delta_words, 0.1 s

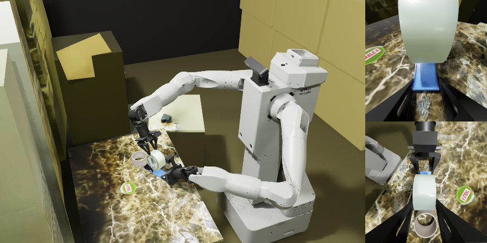R -160 1176 1450, 36 89 -29, -62 0 -78, 48. L -88 1289 1391, -67 51 54, 63 0 78, 54. Base. Camera 1307, 0 56 83, 100 0 0

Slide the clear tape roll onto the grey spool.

R right 0 tipaway 0 close 11 L right 1 down 1 away 2 tipaway 0 close 6 B500500500
